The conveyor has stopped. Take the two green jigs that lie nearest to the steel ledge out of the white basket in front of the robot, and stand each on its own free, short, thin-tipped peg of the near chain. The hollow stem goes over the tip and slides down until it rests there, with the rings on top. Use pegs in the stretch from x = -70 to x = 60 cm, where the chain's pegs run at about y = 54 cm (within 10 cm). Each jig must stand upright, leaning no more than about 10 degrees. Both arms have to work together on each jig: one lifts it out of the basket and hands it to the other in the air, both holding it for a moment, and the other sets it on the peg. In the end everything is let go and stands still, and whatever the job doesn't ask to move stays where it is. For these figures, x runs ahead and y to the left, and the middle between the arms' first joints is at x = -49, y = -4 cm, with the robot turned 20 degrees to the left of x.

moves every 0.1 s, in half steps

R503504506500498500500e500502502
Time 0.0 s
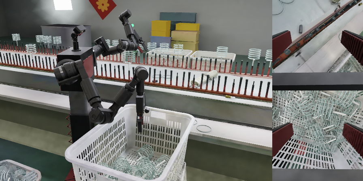C520 R509675568502600498490498401087e460644547 L523600787558582494542464417087e494577738

R512520519502490502500e499504506
R522540538502482502500e499508514
R528562559504474504500e498512520
R532580579504466504500e497514526
R530596596505462506500e497516532
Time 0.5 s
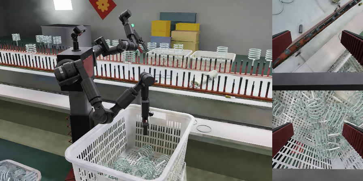C520 R516689581501600501510501401087e460646552 L523600787557582494542464417087e494577738

R523612608505458506500e498516536
R512624617504454504500e496518539
R498632621502452504500e494516539
R486638618500450502500e496514539
R475638613500450500500e494512537
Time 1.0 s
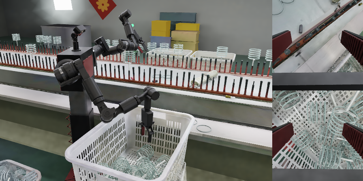C520 R518721611498600503550503413087e459650561 L523600787558582494542464417087e494577738

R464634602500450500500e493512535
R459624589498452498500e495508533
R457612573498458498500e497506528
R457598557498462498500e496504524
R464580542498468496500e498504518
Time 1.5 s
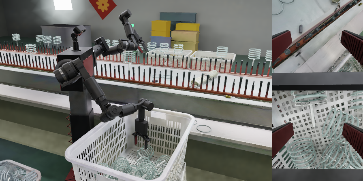C520 R509749630499600501578501437087e458651568 L523600787558582494542464417087e494577738

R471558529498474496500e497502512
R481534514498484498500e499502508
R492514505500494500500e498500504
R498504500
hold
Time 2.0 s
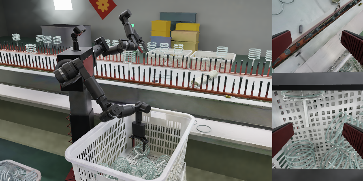C520 R506755633500600500583499445087e458652570 L523600787558582494542464417087e494577738

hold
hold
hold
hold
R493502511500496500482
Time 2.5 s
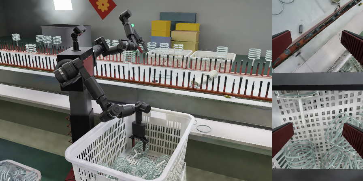C520 R506755634501600500584500445085e458652570 L523600787558582494542464417087e494577738

R486506520500494500482
R484506524500494500486
R484510522500494500469
R486514523500494500471
R486514523500494500477
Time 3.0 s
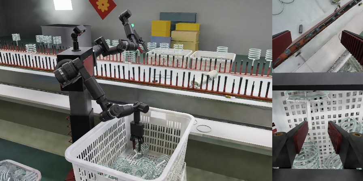C520 R503758639500600500586500450034e457653574 L523600787558582494542464417087e494577738

R486514523
R486516521500496500506
R489510515
R495516511
R497522512500498500500
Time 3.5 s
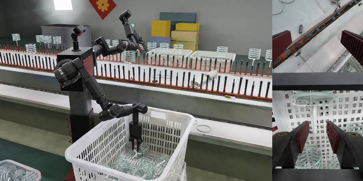C520 R501762643500600500588500452034e456654577 L523600787558582494542464417087e494577738

R495526513
R497526512500498500500
R497524510
R497516508
R498514504
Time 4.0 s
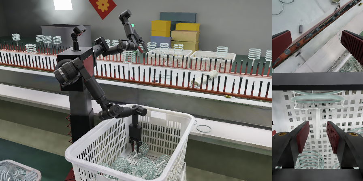C520 R500767645500600500588500453034e455655581 L523600787558582494542464417087e494577738

R500518504
R500518504
R500516504
R502514502
R500514502
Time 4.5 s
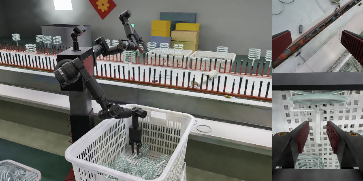C520 R500772646500600500588500453034e455655584 L523600787558582494542464417087e494577738

R500512502
R500510502
R500510502
R500508502
R500506502
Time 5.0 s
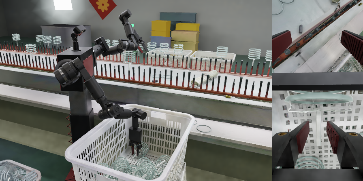C520 R500774646500600500588500453034e455656585 L523600787558582494542464417087e494577738

R500506502
R500506502
R500506502
R502506502
R502504502
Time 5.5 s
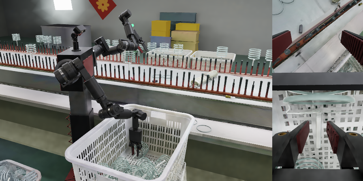C520 R500776647500600500588500453034e455656587 L523600787558582494542464417087e494577738

R500504502
R500504502
R500504500
R500506500
R500506500
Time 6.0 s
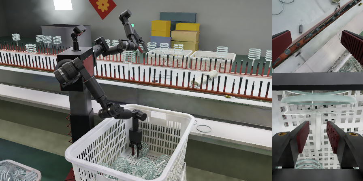C520 R500777647500600500588500453034e454656587 L523600787558582494542464417087e494577738

R500504502
R500504502
R500504502
hold
hold
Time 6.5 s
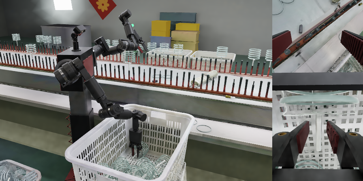C520 R500778647500600500588500453034e454656588 L523600787558582494542464417087e494577738

hold
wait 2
R500502500500498500466
R500502500500498500466
R500500500500500500476
R500500500500500500490
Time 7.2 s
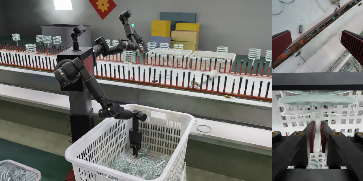C520 R501778647500600500589500454010e455655588 L523600787558582494542464417087e494577738

R500500500500500500490
R500500500500500500490
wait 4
R502488500e504498498
R506456501e508494483
R508420501502502500490e515492464
R505396493e517488452
R496392484e517486448
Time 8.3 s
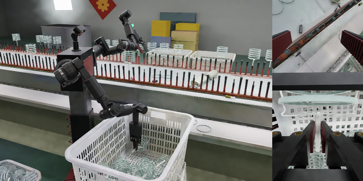C520 R500761648500600501588500453010e457654582 L523600787558582494542464417087e494577738

R490406479498496500490e516486456
R490438483e511490473
R497474492e505494487
R502494498
hold
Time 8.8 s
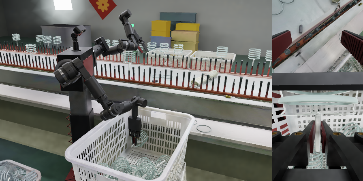C520 R499750645500600500589500454010e459652576 L523600787558582494542464417087e494577738

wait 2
R503496494500502502490e502498498
R516484478501510508490e509492493
R534464460503518514491e522480484
R551438451510524521490e532470475
R567406449519530524490e539460470
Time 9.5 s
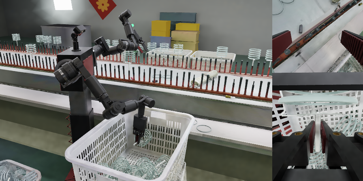C520 R505741638488599506581514444010e464647572 L523600787558582494542464417087e494577738

R580370458529532525490e545450463
R591334469541530524490e548442461
R600294478552528519490e548434457
R604258479561522510490e546428453
R600230478566516499490e542424454
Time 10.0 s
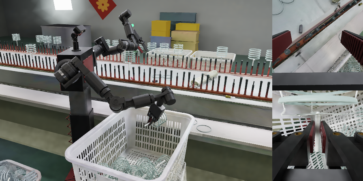C520 R528691631477583551564552443010e475632562 L523600787558582494542464417087e494577738

R587214469569510491490e536424454
R568214457569504483490e528426457
R545236447560500478490e522432462
R525274445550498475490e515442468
R510328455538498478490e510458477
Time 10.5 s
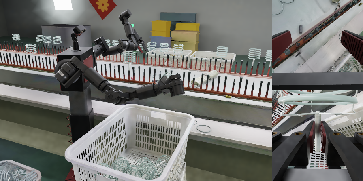C520 R540627620487549586573564475010e481616553 L523600787558582494542464417087e494577738

R503398470523498486490e505474485
R501460486509498493491e501488494
R500492496
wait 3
L502498502e500502500
L505494506502496498500e502506502
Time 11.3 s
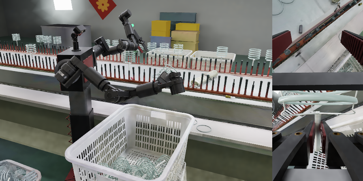C520 R540618618489543590576562480010e481613551 L523600788558581494543464417087e494578738

L509490511503490494500e504516504
L516484517507486491500e504524504
L520476520509484489500e507530505
L522470520511484485500e509534509
L524466518512482483500e509540511
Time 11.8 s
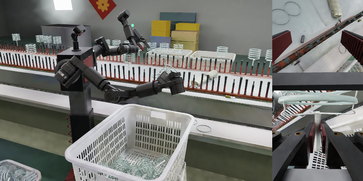C520 R540618618489543590576562480010e481613551 L528594792566575508551464422087e495584739

L525460514512482481500e507546511
L527456507514484479500e505548514
L526452497516484476500e505554514
L527452485516488476500e504558516
L525456471516492476500e500558516
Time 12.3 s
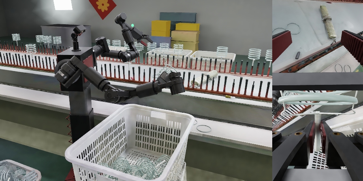C520 R540618618489543590576562480010e481613551 L535582791578558526554460426087e496597743

L524460457516494476500e498560516
L522468441516498478500e496562519
L521478428516502480500e492562519
L516490418516504482500e490562519
L513504410515508484500e488560519
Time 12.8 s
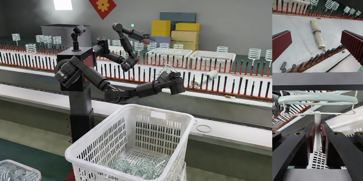C520 R540618618489543590576562480010e481613551 L540575774587538532547458422087e495612747

L510518402513512489500e486558518
L504532401513512491500e484556518
L500544401511512493500e482554518
L497554406510514497500e481550516
L491560412510514499500e481544514
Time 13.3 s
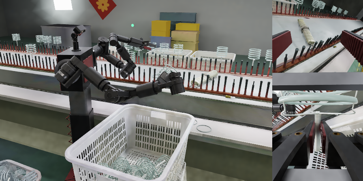C520 R540618618489543590576562480010e481613551 L541585749592529524535461415087e491625751

L488562421508514501500e481540514
L487562431506512501500e483536512
L486556443506510501500e485530512
L485550455506508503500e487522507
L489536469502506504500e490516505
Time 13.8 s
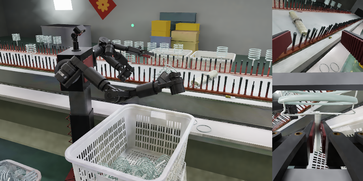C520 R540618618489543590576562480010e481613551 L538598734594530517528464411087e487632754

L494522482e494510503
L497510494e498504502
hold
hold
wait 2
L503494490500502498500e502498500
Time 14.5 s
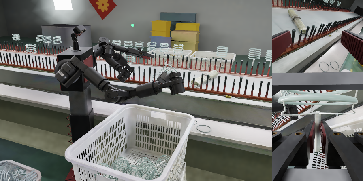C520 R540618618489543590576562480010e481613551 L537600732594530516527465410087e486633754

L508480459499508492500e506492497
L514464418497518486500e510484497
L514454378492526483500e514476495
L509452344490534481500e518468494
L496462318490540483500e520464494
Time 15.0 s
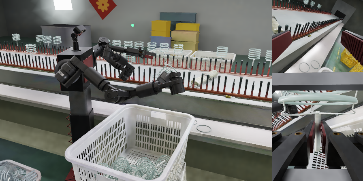C520 R540618618489543590576562480010e481613551 L539591703598518493502456410087e489628753

L482480301489544489500e519460492
L467502294488548497500e519456492
L454526300488546505500e519456492
L447550314489542511500e517454492
L443566335490538519500e516456494
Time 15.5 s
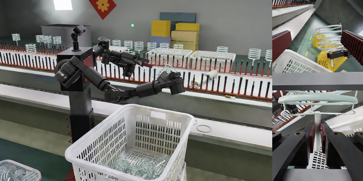C520 R540618618489543590576562480010e481613551 L529597652587518453471442424087e493617751

L444576365492532523500e514460497
L449576393492526525500e512464497
L460568422494518523500e510470499
L471552447496512519500e506478497
L483532470499508510500e504486498
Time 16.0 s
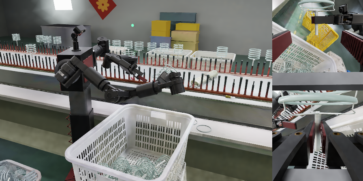C520 R540618618489543590576562480010e481613551 L518614630572530437470432433087e496610750

L495512488e502494500
hold
hold
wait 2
L507504491e498500496
L527514467e495498490
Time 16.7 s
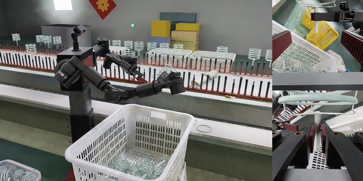C520 R540618618489543590576562480010e481613551 L520615627571531436470432434087e496609750

L553526442e490496483
L569532431e488496479
L578532434e488496477
L569526447e488496479
L547516467e490496485
